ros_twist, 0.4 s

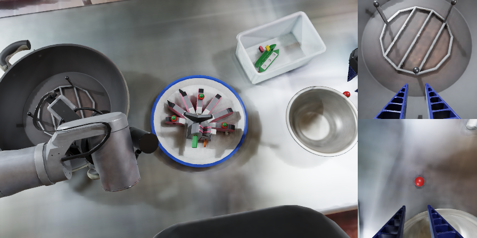R 408 -516 93, 7 -20 -98, -96 -28 -1, 33. L 400 204 118, 47 39 -79, 64 -77 0, 27. Camera 155 11 838, 30 -5 -95, -17 -99 0

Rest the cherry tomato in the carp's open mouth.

right_twist: {linear: {x: -0.004, y: -0.022, z: -0.075}, angular: {x: -0.05, y: -0.02, z: 0.03}}
right_gripper: {position: 0.034}
left_twist: {linear: {x: 0.002, y: 0.003, z: 0.003}, angular: {x: 0.01, y: -0.01, z: 0.00}}
left_gripper: {position: 0.028}
